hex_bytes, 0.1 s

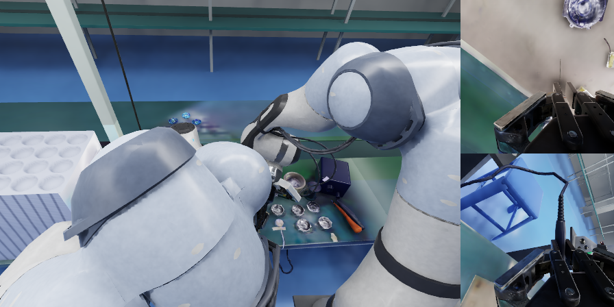R 89 650 303, -29 41 -87, -49 -84 -23, 16. L -119 725 476, -1 100 -1, -68 -1 -73, 14. Camera 742, 3 70 71, 100 -4 0

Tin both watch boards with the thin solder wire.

800800800800800800FFD80380080A800800800D4F
